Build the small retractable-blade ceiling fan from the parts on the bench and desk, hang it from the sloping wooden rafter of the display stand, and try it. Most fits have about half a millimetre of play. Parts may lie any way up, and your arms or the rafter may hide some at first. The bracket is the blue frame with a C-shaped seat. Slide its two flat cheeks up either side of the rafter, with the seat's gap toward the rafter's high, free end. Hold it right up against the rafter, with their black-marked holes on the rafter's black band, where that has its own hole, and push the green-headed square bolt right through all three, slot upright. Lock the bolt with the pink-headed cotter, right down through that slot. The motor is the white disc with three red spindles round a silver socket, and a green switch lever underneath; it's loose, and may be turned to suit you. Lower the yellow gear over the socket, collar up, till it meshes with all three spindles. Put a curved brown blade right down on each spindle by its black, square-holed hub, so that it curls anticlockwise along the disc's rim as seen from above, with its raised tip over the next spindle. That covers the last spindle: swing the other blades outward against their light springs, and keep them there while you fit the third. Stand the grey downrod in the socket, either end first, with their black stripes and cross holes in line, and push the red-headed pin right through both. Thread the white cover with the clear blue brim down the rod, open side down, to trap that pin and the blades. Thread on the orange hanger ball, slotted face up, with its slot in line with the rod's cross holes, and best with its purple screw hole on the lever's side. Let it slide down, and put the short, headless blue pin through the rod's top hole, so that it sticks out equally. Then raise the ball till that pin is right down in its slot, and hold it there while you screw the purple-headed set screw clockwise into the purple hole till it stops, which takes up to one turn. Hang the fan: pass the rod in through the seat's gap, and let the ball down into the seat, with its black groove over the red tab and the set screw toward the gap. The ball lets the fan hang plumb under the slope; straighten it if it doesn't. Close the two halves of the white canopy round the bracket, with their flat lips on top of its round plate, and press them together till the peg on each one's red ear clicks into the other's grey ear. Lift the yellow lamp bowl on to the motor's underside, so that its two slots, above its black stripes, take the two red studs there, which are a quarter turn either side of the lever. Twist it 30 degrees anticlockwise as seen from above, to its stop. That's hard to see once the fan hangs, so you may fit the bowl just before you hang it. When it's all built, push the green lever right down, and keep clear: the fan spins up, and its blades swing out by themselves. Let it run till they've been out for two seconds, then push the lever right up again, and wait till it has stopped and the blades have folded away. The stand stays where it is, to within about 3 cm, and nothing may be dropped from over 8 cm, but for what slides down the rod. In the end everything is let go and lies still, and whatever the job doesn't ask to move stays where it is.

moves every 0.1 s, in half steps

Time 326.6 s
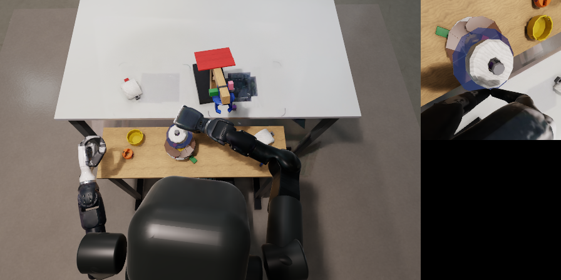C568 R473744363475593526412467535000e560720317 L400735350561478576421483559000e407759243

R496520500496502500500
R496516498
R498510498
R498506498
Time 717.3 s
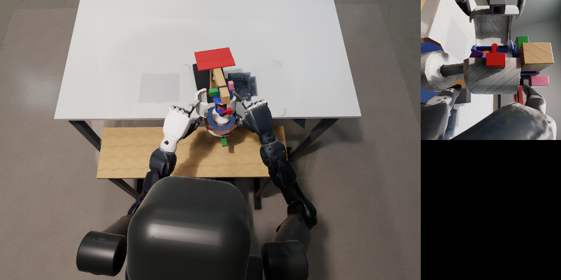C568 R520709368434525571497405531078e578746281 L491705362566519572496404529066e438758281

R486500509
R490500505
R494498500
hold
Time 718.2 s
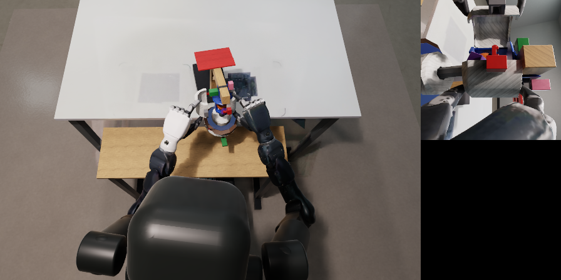C568 R519709369434524571497405530066e577746283 L491705362566519572496404529066e438759281

R500500500500500500460
R500500500500500500460
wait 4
L514500495498486502490
L524498491496476504490
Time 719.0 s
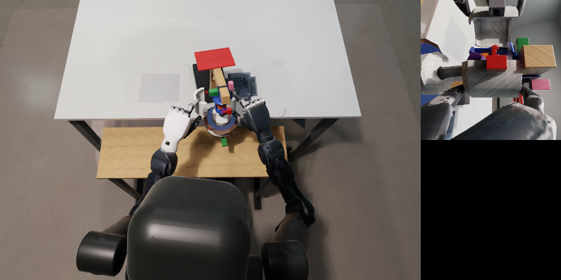C568 R519709369434524571497405530066e577746283 L491705363560521578497404528066e441759280

L533496482494484500490
L529494488496494496490
L522498499
L518500503
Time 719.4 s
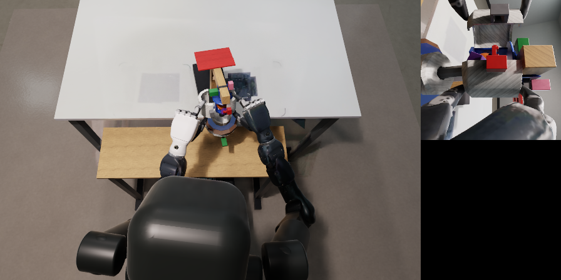C568 R519709369434524571497405530066e577746283 L495705361556522580494405530066e449759277

L518500503
L518498503e522496499
L518496505e522496499
L516496503
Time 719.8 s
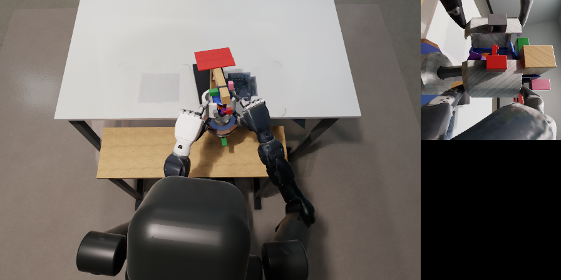C568 R519709369434524571497405530066e577746283 L498705362556523580494405531066e452758277

L508496502
L504496502
L502498502
L502498502
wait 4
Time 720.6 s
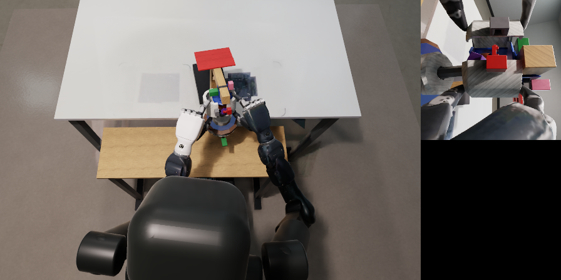C568 R519709369434524571497405530066e577746283 L499705362556522580494405530066e452758277

hold
L500500498502502502490
L502498494502504502490
L500500496
hold
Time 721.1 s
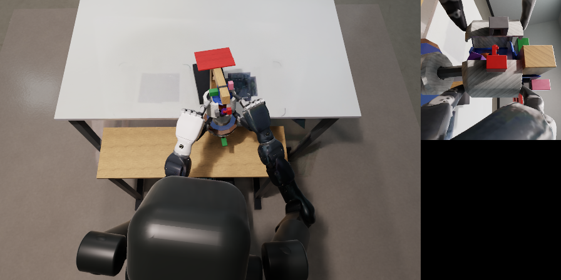C568 R519709369434524571497405530066e577746283 L499705362557522579495405530066e452758277

hold
hold
hold
L508502502498500500490
L514502503496500500490
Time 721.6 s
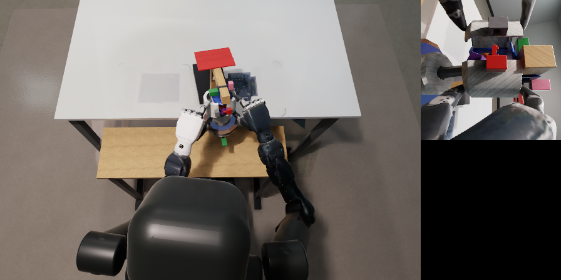C568 R519709369434524571497405530066e577746283 L499705362557522579495405530066e452758278

L512500503
L512498501
L508500502
L510502501
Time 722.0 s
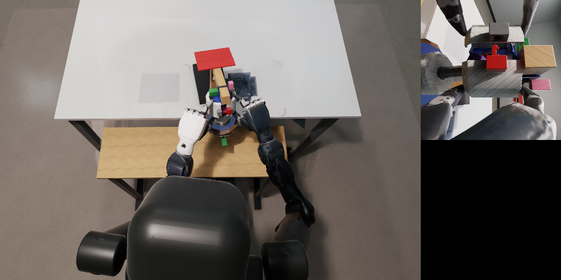C568 R519709369434524571497405530066e577746283 L501705362557523579496405531066e453757278

L510502501
L512500499
L508498502502498498490
L504498502504500500490
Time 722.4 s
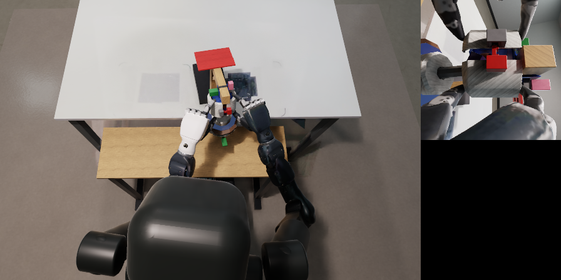C568 R519709369434524571497405530066e577746283 L502705362557523579495405531066e454757278

L504500502
L504500502
L506500500
L506502496498500498490
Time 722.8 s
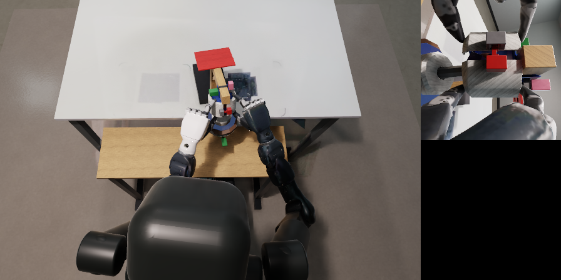C568 R519709369434524571497405530066e577746283 L503706363557522579496405530066e454757278

L506496496
L506492496496500498490
L506494500494500498490
L504498504
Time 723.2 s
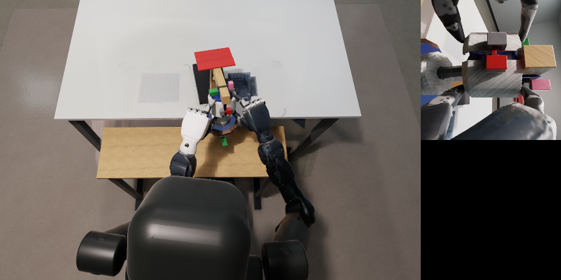C568 R519709369434524571497405530066e577746283 L503706363556524579495405532066e455757278

L506502502
L506504498502502500490
L504504498
L504502498
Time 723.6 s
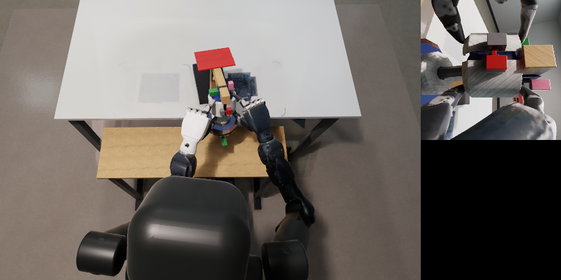C568 R519709369434524571497405530066e577746283 L503706363556523579495405532066e455757278

L506502498
L506502498
L504502496
L504502496
L504500498
L504500498
L504500498
L504500498
L504500498
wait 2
L506498496500498500490
L508494492
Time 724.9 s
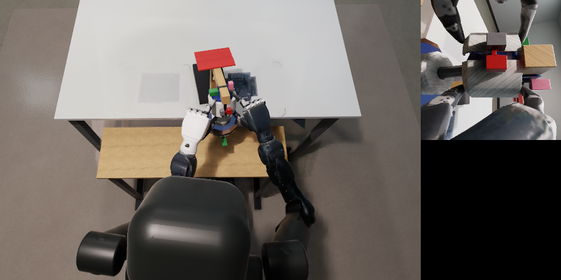C568 R519709369434524571497405530066e577746283 L503706363555523580495405531066e455757278

L506494498502498502490
L506496504504500502490
L506498504
L504500504504502502490
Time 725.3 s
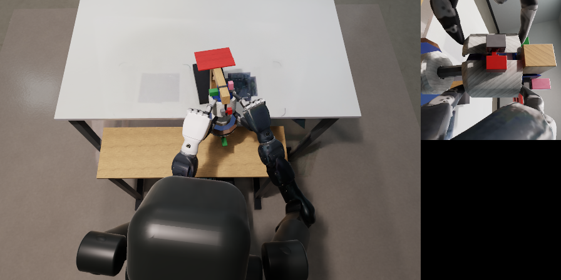C568 R519709369434524571497405530066e577746283 L504706363555522581495405530066e456757277

L504502500500502500490
L504502494
L502496494496500498490
L504492496494500498490
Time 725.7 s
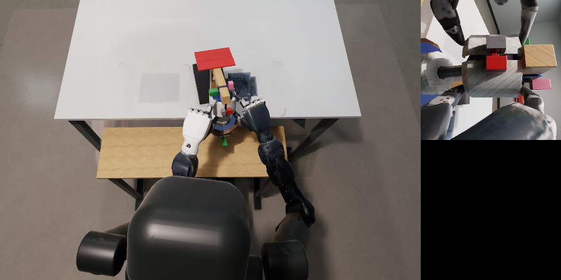C568 R519709369433524571497405530066e577746283 L504706363555523580496405530066e456757278

L504492500494500498490
L504494502494500496490
L504500502496502498490
L504508500500502500490
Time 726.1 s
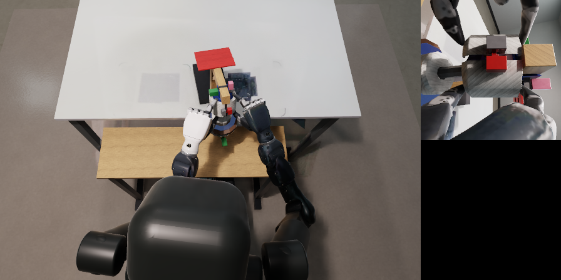C568 R519709369434524571497405531066e577746283 L504706363554524580496405532066e457757278

L504508498
L502504498
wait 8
L506498496
R498500498 L508498496500500498490
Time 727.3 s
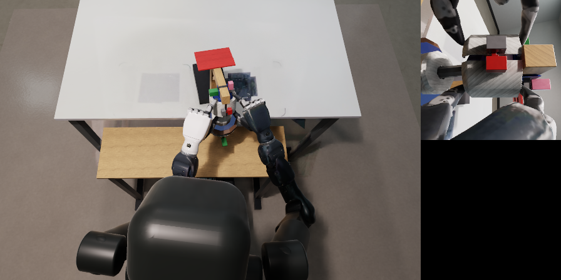C568 R519709369434524571497405530066e577746282 L504706363555524580495405531066e456757278

L508496498
R496500500 L510494501504502500490
R496500500 L510496501
R496500498 L510500503
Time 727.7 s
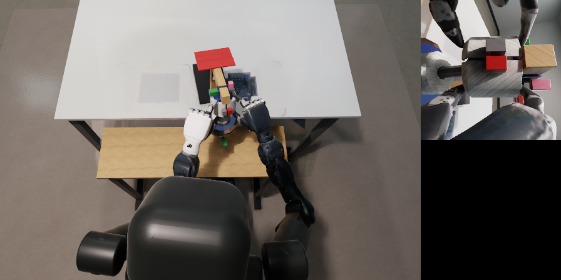C568 R519709369434524571497405530066e577746282 L505706363555523580495405530066e457757277

R494500498 L508500500500500500490
R494500498 L508500498
R496500498 L508494498496500500490
R494500498 L510488495
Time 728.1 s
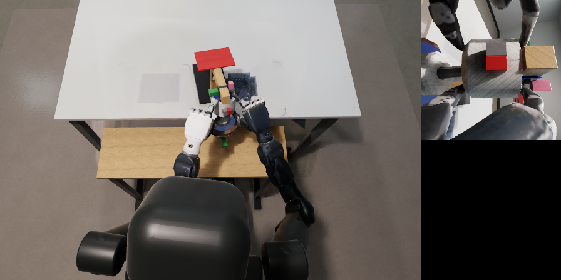C568 R518709369434524571497405530066e577746282 L505706363555523580495405531066e458757277

R494500498 L510492501496500498490
R496500498 L510496505494500496490
R496500498 L510500501498502498490
R494500498 L508502498502502500490
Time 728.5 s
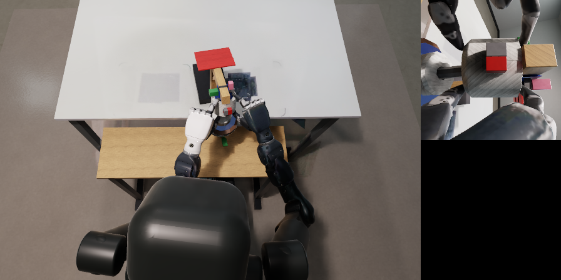C568 R519709370434524571498405531066e576747282 L506706363554524580495405532066e458756277

R494500498 L508502498
R494498496 L508502500
R494498496 L508502500
R494500498 L508502500
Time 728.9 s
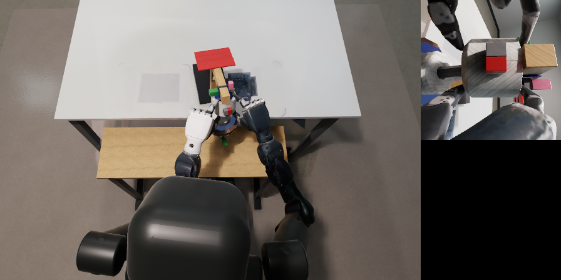C568 R519709370434524571498405530066e576747282 L506706363554524581494405531066e458756277

R494498498 L508502498
R496500498 L508502498
R496500498 L508502500
R494500498 L508500500
R494500498 L508500498
R496500498 L508502498
R496500496 L508500498
R496500498 L508500498
R496500498 L508500498
R496500498500498500519 L506502500500502500519
R496500498500498500519 L508500498500502500519
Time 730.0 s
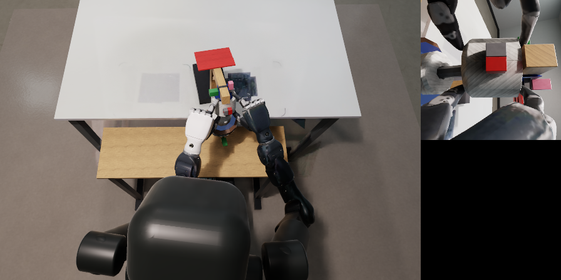C568 R518709369434524571497405530069e576747283 L506706363555523580494405532068e458756277

R496500496500498500514 L508502498500502500514
R506498502 L502498502500500502505
R508500504
R508500504 L502496502
R506500502 L502496502
R506502502 L502496502
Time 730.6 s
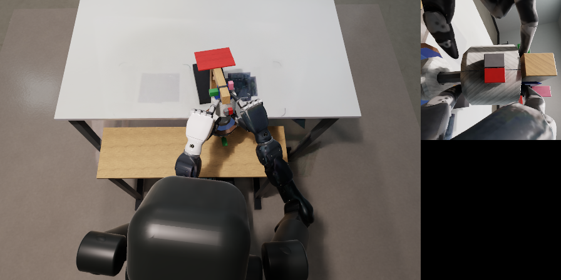C568 R517708369433524570497405530073e576747283 L506706363555524580494405532073e458757277

R504502502 L502496502
R504502502 L502496502
L502496502
L502496502
L502496502
L502496502
L502496502
L502496502
L502496502
L502496502
L502496502
L502496502
R513494485 L480496497
R528490470 L460496494
R540492464496500508500 L435502491498500492500
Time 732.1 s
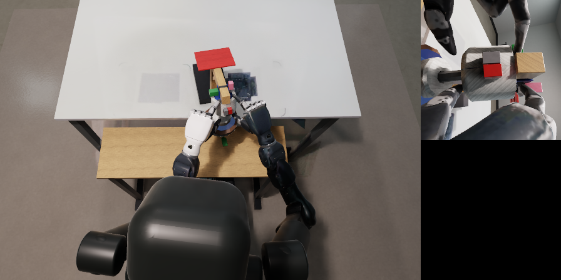C568 R520706365432522570500405530074e578747280 L506705360559523577495405532074e456757277

R548496465491502515500 L408508497495494480500
R543500472491502515500 L404516505493490482500
R537508474489500517492 L404520505491488480500
R537514474485500521492 L402520501491490474500
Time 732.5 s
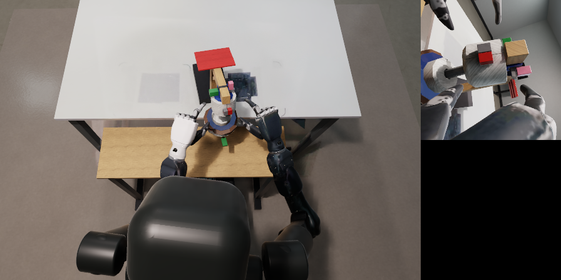C568 R528705360429517569512407536073e581748273 L494707358564518575482409537074e450760272

R533516478487502521500 L406520503491490476500
R527522479487502521489 L404528503489490479500
R525524479485500525490 L402526501489490475500
R521520481487502523500 L406526503491488478500
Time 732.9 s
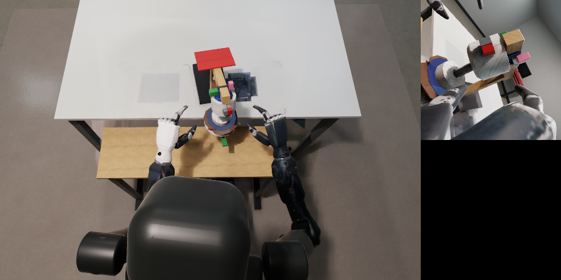C568 R534708357427513568526414544062e580751266 L481710357567511574466416543074e445762266

R517526483489502521490 L408528503491490480500
R513528481487500525489 L404528501489492477500
R511528483487500523500 L406526501489490481500e480506467
R507530482489502523490 L406528499491490480500
